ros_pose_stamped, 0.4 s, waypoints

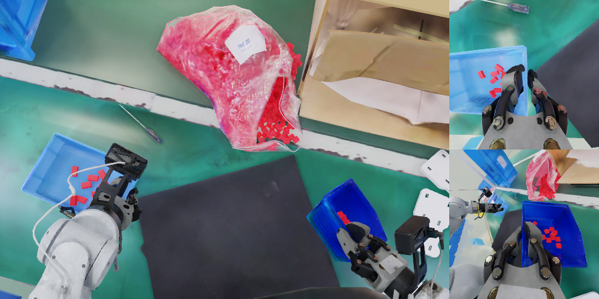R 239 -218 141, 82 51 -25, 30 -76 -57, 3. L 405 148 42, 49 -23 -84, -60 -79 -13, 5. Camera 201 -2 1025, 25 -5 -97, -20 -98 0
right_pose: {position: {x: 0.2386, y: -0.2183, z: 0.1406}, orientation: {x: -0.791, y: 0.030, z: -0.506, w: 0.342}}
right_gripper: {position: 0.0028}
left_pose: {position: {x: 0.4048, y: 0.1481, z: 0.0415}, orientation: {x: 0.902, y: -0.325, z: 0.282, w: 0.027}}
left_gripper: {position: 0.0049}

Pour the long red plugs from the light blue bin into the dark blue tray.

right_pose: {position: {x: 0.2312, y: -0.1907, z: 0.1473}, orientation: {x: -0.764, y: 0.109, z: -0.442, w: 0.458}}
right_gripper: {position: 0.0000}
left_pose: {position: {x: 0.4054, y: 0.1481, z: 0.0421}, orientation: {x: 0.903, y: -0.322, z: 0.283, w: 0.026}}
left_gripper: {position: 0.0000}
